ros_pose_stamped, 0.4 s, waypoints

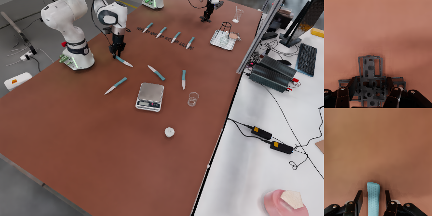R 138 -346 16, -11 -20 -97, 18 96 -21, 42. L 524 595 15, 2 3 -100, -24 -97 -4, 57. Camera 866 -1163 848, -21 55 -81, 88 46 8
right_pose: {position: {x: 0.1381, y: -0.3461, z: 0.0163}, orientation: {x: -0.094, y: -0.989, z: 0.103, w: 0.044}}
right_gripper: {position: 0.0423}
left_pose: {position: {x: 0.5237, y: 0.5954, z: 0.0146}, orientation: {x: -0.992, y: 0.122, z: -0.006, w: 0.017}}
left_gripper: {position: 0.0567}

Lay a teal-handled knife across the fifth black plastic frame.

right_pose: {position: {x: 0.1375, y: -0.3479, z: 0.0163}, orientation: {x: -0.094, y: -0.989, z: 0.104, w: 0.044}}
right_gripper: {position: 0.0003}
left_pose: {position: {x: 0.5256, y: 0.5931, z: 0.0168}, orientation: {x: -0.992, y: 0.122, z: -0.002, w: 0.017}}
left_gripper: {position: 0.0044}
